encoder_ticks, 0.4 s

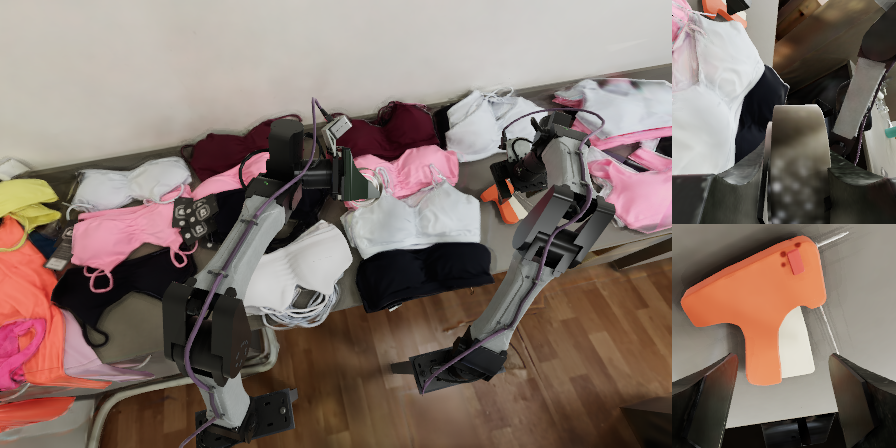R joints -37 135 119 -62 0 -37, 371 -558 46, 16 -13 -98, -2 -99 13, 74. L joints -27 116 97 -4 67 -26, 363 -117 254, -10 -98 -15, -69 -4 72, 23. Camera 51 31 802, 42 -10 -90, -22 -97 0
1629,3584,3399,1347,2054,1632,74,1740,3364,3153,1998,2810,1757,23

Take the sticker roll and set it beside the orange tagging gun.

1646,3389,3278,1366,2013,1574,79,1740,3364,3153,1998,2810,1757,0
